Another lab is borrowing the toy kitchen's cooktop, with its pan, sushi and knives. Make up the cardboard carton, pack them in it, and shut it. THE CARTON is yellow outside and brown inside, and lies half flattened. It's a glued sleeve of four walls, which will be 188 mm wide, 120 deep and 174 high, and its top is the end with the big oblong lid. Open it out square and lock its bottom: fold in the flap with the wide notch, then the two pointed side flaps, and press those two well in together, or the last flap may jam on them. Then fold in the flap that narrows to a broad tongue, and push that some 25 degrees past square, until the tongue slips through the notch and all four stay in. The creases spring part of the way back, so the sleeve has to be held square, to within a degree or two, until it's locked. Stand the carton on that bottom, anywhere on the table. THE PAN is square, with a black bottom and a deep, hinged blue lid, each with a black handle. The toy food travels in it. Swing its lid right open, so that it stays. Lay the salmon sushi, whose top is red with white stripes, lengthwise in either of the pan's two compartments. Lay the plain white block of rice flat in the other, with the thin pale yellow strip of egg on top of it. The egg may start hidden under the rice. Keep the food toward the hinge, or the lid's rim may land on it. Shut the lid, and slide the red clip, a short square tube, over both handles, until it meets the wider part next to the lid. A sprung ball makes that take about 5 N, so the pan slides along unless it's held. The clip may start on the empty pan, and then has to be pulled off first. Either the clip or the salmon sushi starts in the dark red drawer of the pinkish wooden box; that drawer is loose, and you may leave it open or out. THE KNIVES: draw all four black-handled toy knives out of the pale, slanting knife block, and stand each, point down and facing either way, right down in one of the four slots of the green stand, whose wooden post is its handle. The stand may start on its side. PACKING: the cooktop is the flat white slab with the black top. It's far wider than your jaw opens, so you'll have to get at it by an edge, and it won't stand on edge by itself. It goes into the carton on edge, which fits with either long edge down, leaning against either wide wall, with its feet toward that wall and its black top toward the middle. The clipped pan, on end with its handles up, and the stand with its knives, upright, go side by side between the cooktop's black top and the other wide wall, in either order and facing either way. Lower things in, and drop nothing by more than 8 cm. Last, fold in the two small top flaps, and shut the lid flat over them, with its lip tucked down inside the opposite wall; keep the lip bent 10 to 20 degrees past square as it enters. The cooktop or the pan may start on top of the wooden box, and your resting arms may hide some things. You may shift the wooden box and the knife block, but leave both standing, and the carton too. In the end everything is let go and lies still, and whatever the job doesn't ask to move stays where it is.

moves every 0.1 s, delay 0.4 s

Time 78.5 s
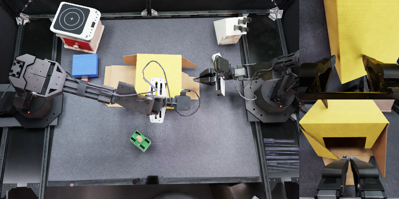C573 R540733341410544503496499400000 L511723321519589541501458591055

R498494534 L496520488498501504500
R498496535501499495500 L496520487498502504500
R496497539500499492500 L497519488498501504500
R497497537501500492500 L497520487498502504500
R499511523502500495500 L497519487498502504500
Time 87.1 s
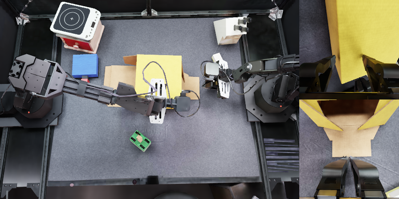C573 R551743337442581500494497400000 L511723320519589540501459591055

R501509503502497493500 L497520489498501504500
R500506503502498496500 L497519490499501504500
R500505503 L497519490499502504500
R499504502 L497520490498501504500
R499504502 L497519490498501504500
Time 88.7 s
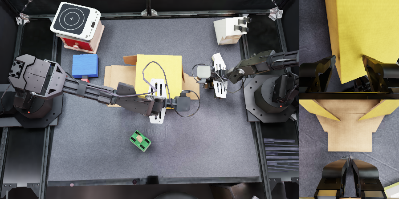C573 R553748338457590501497500400000 L511723320519589540501459591055

R497507499 L498521500499501505500
R494504500 L498519499499501504500
R491501500 L498520498499501504500
R491500501 L498519497499501504500
R488500501 L498520496499501504500
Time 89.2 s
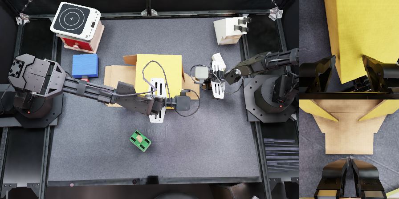C573 R551752338457590502496500400000 L511723321520589540501459591055

R500500500 L500500500500500500500
R500500500
R505502500
R505502499 L499503498
R506502499 L499503498
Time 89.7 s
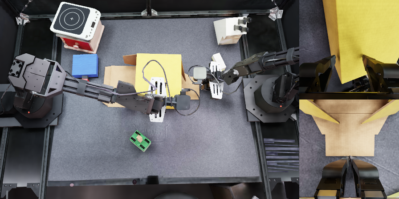C573 R550752338458591501497500400000 L511723322519589540501459591055

R506502499 L500503498
R506501499 L500501498
R507502499 L499506498499501502500
R509502499499499499500 L498510497
R507502500 L498513495499501503500
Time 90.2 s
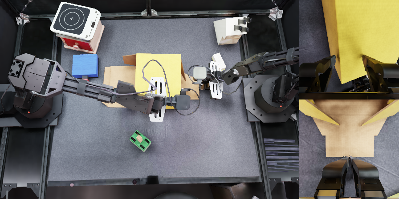C573 R550752338457590501496500400000 L511723322519589541501458591054

R505501501 L499515494499501503500
R504502500 L498516495499501504500
R504502499 L498518493498501504500
R504501500 L498520493498501505500
R504502500 L498523492498501505500
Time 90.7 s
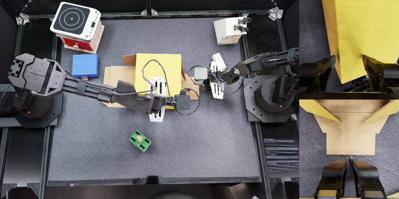C573 R551752337457590500498500400000 L511723322520589540501459591054

R501501500 L497523492498501505500
R499501500 L497523492498501505500
R499502500 L498522493498501505500
R496501501 L498522493498501505500
R497501501 L497522492498501505500
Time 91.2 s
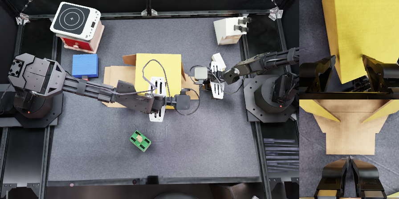C573 R551752338457590500498499400000 L511723322519590540501459591055

R496500501 L497523492499501505500
R497501500 L497522493499501504500
R497500500 L498522492499501504500
R497500501 L498522492499501504500
R498501500 L497522493499501504500
R497501500 L498521493498501504500
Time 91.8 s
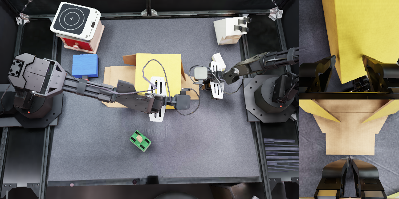C573 R551752338457590500498499400000 L511723322519590540501459591055

R497501501 L498522493499501505500
R498501501 L498521492499501504500
R497500500 L498522493498501504500
R496499501 L498522492499501504500
R496499501 L497522492499501504500
R494498501 L497522493499501504500
R494497501 L497522493499501504500
R494496501 L498521493499501504500
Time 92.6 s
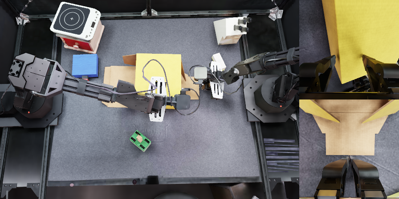C573 R551752338457590500497499400000 L511723322519590540501459591055

R494495500 L498521492498501504500
R493493500501500502500 L497523493499501505500
R493491500501500504500 L498521492498501504500
R492488500501499507500 L498521493498501504500
R494489500501500510500 L497522492499501504500
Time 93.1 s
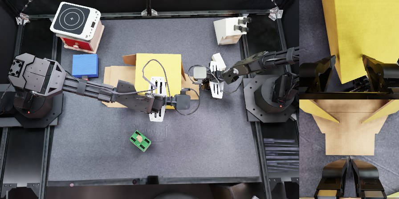C573 R551752338459591500497499400000 L511723322519590540501459591055

R496490501500501512500 L497522493499501504500
R497492501499503511500 L497522492499501505500
R498494502498505510500 L497522492499501504500
R499495500497505509500 L498522492498501504500
R499496501497506509500 L497522493499501504500
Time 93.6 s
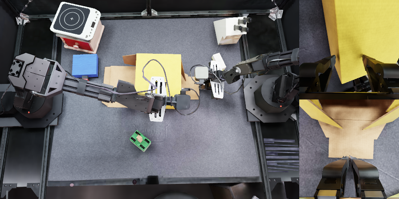C573 R549749337451587500501501400000 L511723322519590540501459591055

R498495501498505512500 L497522492499501505500
R497494500498505516500 L497522493499501505500
R497493501497505520500 L498522493498501504500
R497494501497505521500 L498522492499501504500
R497493502498505521500 L497523492499501505500
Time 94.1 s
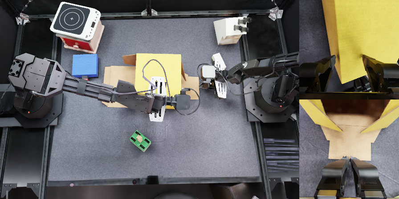C573 R548747338439580501502502400000 L511723322519590540501459591055

R498495502498504514500 L498522492498501504500
R499497501498503507500 L498522492499501504500
L497522492499501504500
L498522493498501504500
L498521493498501504500
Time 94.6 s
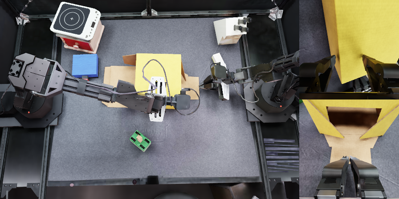C573 R547744337421561501499500400000 L511723322519590540501459591055

L498522492499501504500
L498522492498501504500
L498522492498502504500
L498522492499501504500
R500500500495505499514 L497522492498501504500
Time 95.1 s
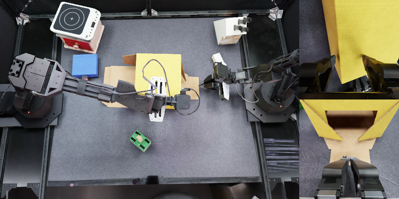C573 R547744338418558502497499400000 L511723322519590540501459591055

R501500501489510498508 L497522492499502505500
R500500500486513498510 L497522493499501504500
R499499500486514498500 L498522492498501504500
R498499500486514499510 L497522493499501504500
R497498501485514499507 L498522493498501504500
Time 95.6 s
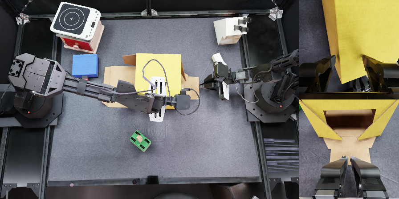C573 R547744338419559503493495400006 L511723322519590540501459591055

R497498501485514499510 L497522493499501504500
R496496502486514499507 L497522492499501504500
R495496501486514499511 L497522492499502505500
R495497501486514499507 L498522492498502504500
R494496501486514499510 L498522492498501504500
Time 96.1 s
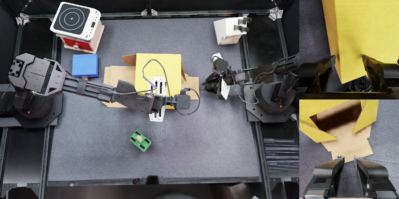C573 R548745338423563506471473408020 L511723322519590540501459591055

R495496502486514499507 L498522492498501504500
R495495502487513499511 L498521492499501504500
R495496501487513499508 L498520492499501504500
R494496501487513499511 L498522493499501504500
R494496500487513499507 L497522492498501505500
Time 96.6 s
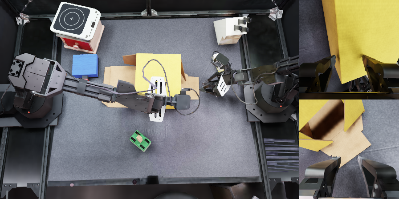C573 R549745338428569508449455427036 L511723322519590540501459591055

R494495501487513499506 L498522492498501504500
R495496501487513499500 L497522493499501504500
R495496502487512499500 L497522493499501504500
R495496503487512499500 L498522493499501504500
R495495504488512499500 L498522492498501504500
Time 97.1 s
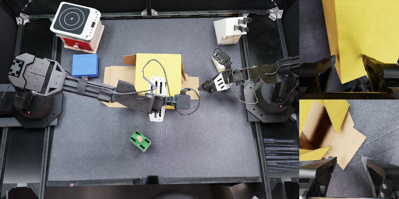C573 R549745338433573508433443453052 L511723322519590540501459591055

R496496503488512498500 L498521492498502504500
R495495504489512498500 L498522492498502504500
R494495505489512499500 L497522493499501504500
R494497505495507500500 L497522492498501504500
R493500506 L498521492498502504500
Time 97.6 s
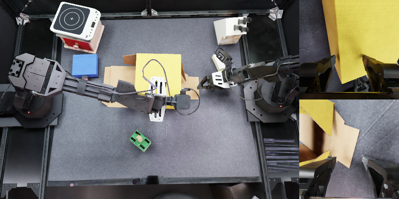C573 R549746337437578503423438485053 L511723322519590540501459591055

R493502505 L497522492499501504500
R493503504 L497522492499501504500
R492503504 L497523492499501505500
R491503503 L498522492498501504500
R490503503 L497521493499501504500
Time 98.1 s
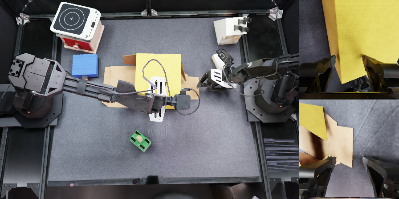C573 R549746337440580501420440503053 L511723322519590540501459591055

R491503502 L497522492499501504500
R492503502 L497521492499501504500
R492503501 L497522492499501505500
R495503501 L497522493499501505500
R497503500 L498522493499501504500
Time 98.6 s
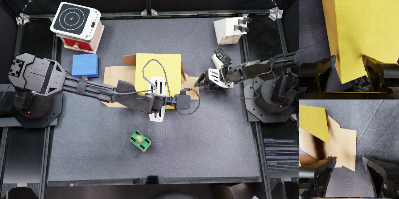C573 R546747338438578502422437504053 L511723322519590540501459591055

R499503500 L498522493498501504500
R499502500 L498522492498502504500
R499503500 L497521492498501504500
R499503500 L497522493499501504500
R500503500 L498521492498501504500
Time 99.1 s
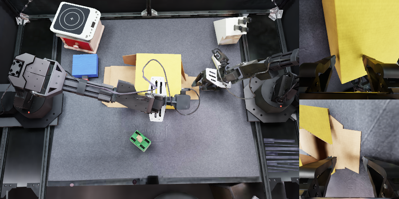C573 R544747338437578502422437504053 L511723322519590540501459591055

R499502500 L498522492498502504500
R500503500 L498522492499501504500
R497501500 L497522492499501504500
R493498500 L497522493499501505500
R490496501 L498522492498502504500
R489494501 L498522492498502504500
R488492502 L497523492499501505500
R487491502 L497522493499501504500
R487491503 L497522492498501504500
